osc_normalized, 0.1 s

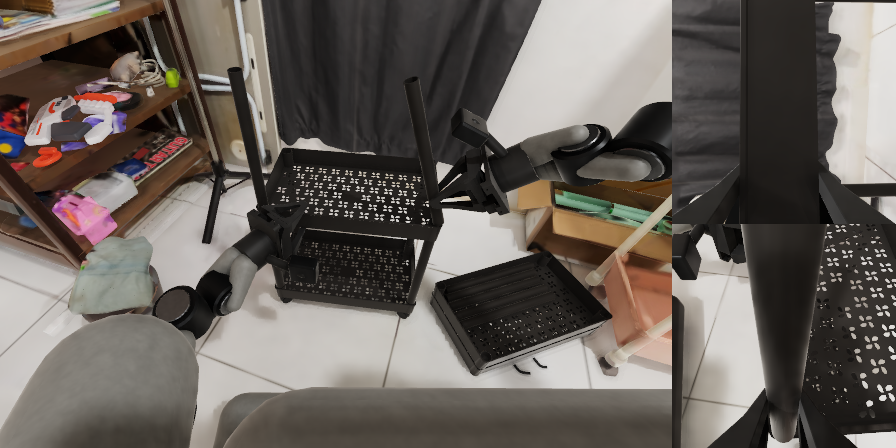R 456 -96 373, 16 75 -64, 98 -20 1, 17. L 491 124 303, 79 -62 -3, -3 1 -100, 37. Base. Camera 65 62 719, 70 0 -72, 0 -100 0

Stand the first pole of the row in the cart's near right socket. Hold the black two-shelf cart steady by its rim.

[-0.002, 0.001, -0.021, -0.003, 0.015, -0.006, 1.00, -0.005, -0.003, -0.013, 0.000, 0.004, -0.004, 1.00, 0.000, 0.000, 0.000]
